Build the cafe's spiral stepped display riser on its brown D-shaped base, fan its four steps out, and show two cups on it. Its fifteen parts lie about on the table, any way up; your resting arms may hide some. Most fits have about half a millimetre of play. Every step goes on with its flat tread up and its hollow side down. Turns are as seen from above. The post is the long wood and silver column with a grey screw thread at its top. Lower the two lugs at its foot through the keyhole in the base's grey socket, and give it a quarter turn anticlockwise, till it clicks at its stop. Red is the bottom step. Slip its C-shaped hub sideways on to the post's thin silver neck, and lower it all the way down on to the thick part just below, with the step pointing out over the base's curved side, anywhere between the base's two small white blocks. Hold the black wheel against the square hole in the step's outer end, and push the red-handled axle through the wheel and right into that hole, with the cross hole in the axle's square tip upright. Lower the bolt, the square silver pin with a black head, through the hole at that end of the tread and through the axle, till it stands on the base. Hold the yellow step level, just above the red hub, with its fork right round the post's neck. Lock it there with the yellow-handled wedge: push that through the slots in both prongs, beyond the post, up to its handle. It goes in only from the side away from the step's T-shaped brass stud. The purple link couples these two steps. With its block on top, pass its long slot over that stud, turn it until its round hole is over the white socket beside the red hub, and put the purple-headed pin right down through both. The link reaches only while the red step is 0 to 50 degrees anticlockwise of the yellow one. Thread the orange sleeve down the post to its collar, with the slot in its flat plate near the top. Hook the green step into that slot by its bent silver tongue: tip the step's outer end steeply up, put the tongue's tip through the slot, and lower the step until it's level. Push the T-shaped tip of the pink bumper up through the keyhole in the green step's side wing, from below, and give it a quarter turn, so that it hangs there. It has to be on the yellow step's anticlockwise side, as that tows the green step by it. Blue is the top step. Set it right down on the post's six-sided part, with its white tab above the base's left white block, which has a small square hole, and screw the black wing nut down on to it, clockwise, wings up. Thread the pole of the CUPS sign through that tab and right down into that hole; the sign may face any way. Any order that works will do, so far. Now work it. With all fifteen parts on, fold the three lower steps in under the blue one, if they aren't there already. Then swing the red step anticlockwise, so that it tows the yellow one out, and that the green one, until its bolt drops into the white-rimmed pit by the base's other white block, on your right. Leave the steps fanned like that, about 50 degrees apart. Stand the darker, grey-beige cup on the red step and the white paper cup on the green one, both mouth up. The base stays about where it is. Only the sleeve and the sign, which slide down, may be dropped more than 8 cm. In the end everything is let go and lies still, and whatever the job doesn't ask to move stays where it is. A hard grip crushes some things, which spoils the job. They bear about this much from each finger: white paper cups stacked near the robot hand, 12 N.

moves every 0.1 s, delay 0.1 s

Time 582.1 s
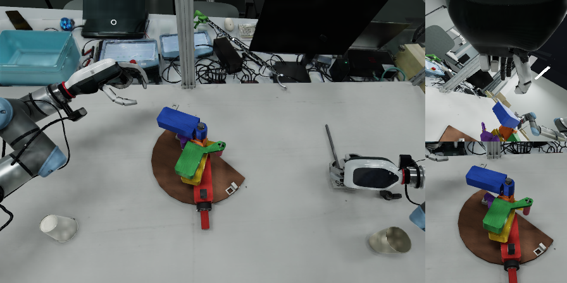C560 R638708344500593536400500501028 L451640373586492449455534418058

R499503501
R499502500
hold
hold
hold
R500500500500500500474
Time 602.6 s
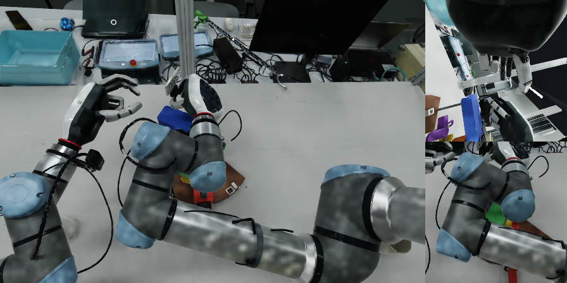C560 R480646375416538538540497591019 L455625355584451524527499404058

R500504500
R500503500
R500503500
R500503500
R500503500
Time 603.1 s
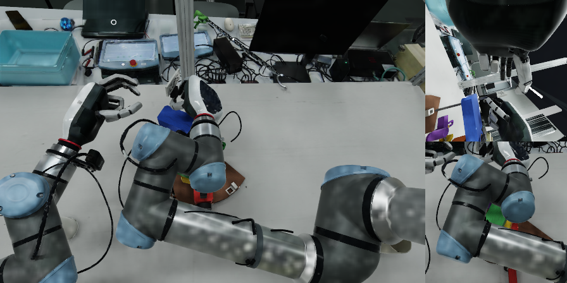C560 R480647375416538538540497591019 L455625355584451524527499404058

R500503499
R500503499
R500503500
R500502500
hold
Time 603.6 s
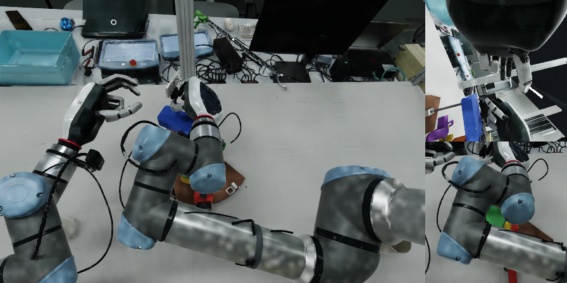C560 R480649375416538538540497591019 L455625355584451524527499404059

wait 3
R500501500
R500502500
R500503500
R501504500
R501504500
R500503500
R500503500
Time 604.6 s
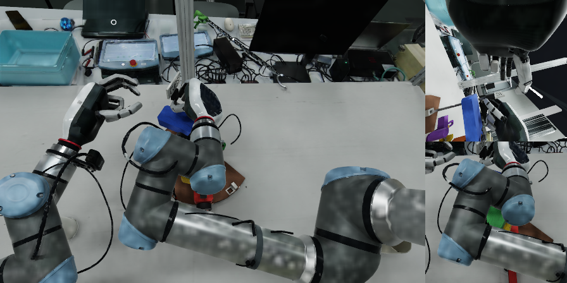C560 R480650375416538538540497591019 L455625355584451524527499404059

R500503500
R500503500
R500503500
R500503500
R500503500
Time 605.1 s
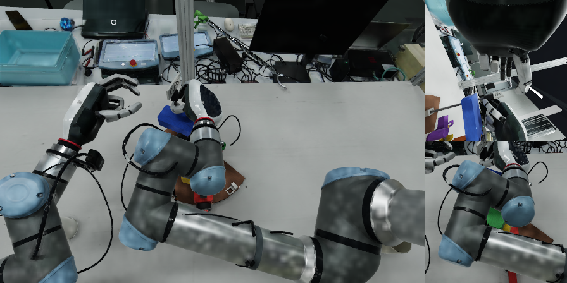C560 R480651375416538538540497591019 L455625355584451524527499404059

R500503500
R500503500
R500504500
R500503500
R500503500
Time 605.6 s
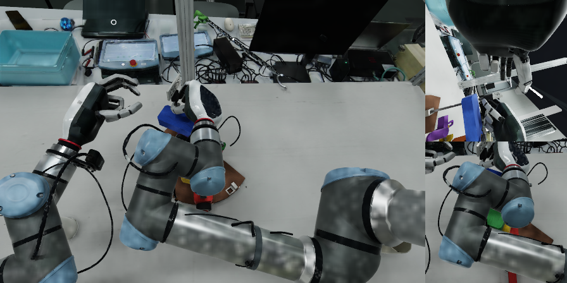C560 R480652375416538539540496591019 L455625355584451524527499404059

hold
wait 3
R500501499499500500514
R500501499500500500510
R500500500500500500508
hold
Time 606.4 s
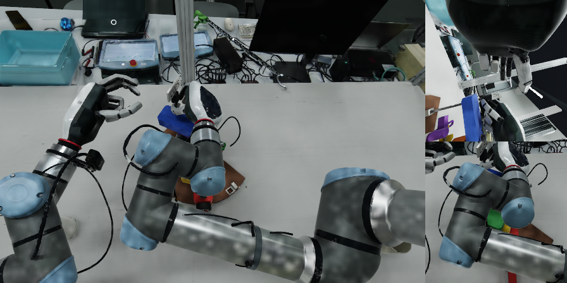C560 R480653375416538538540497591020 L455625355584451524527499404059

hold
hold
R502498500500500500514
R503497499500500500514
R508495497500500501509
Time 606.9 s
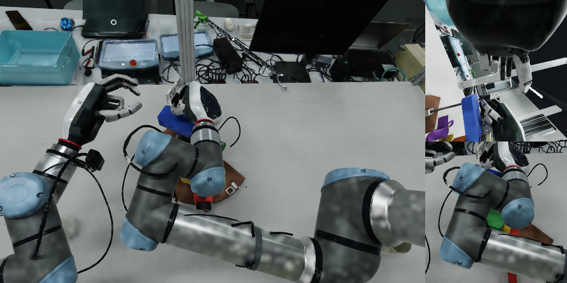C560 R480653375416538538540497591026 L455625355584451524527499404059

R512495496500500500505
R514494495
R512495495
R511495496
R510496496
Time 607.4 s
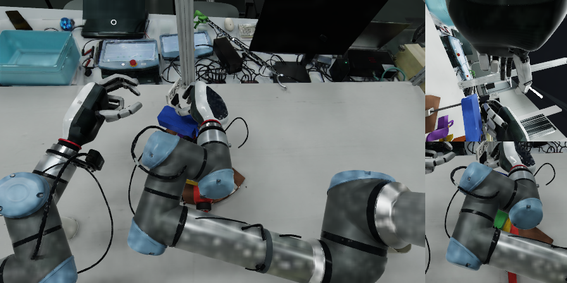C560 R485650373416538538540497591029 L455625355584451524527499404059

R509496497
R508497497
R507497497
R507497497
R505497498
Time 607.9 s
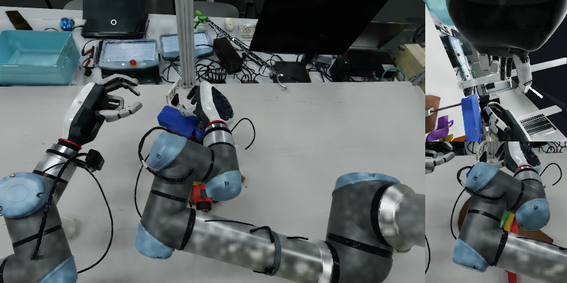C560 R488649371416538538540497591029 L455625355584451524527499404059

R505498498
R505498498
R505498498
R504498498
R504498499
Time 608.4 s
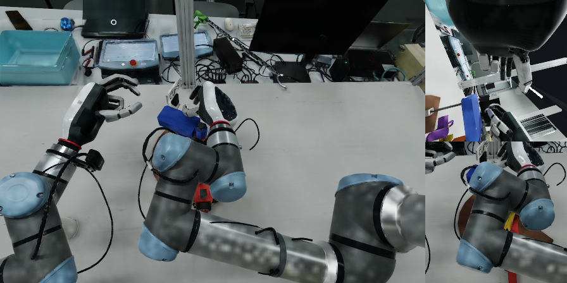C560 R490648371416538538540497591029 L455625355584451524527499404059

R504499499
R503499499
R503499499
R503498499
R503499499
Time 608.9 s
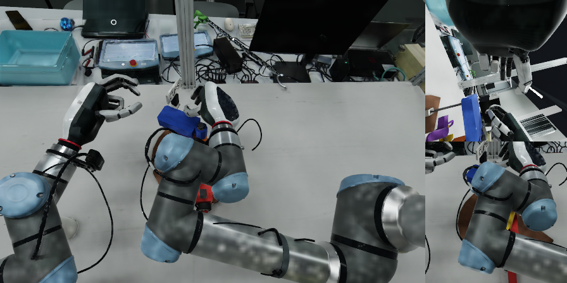C560 R492647370416538538540497591029 L455625355584451524527499404059

R503499499
R503499499
R503498499
R503498499
R503499499
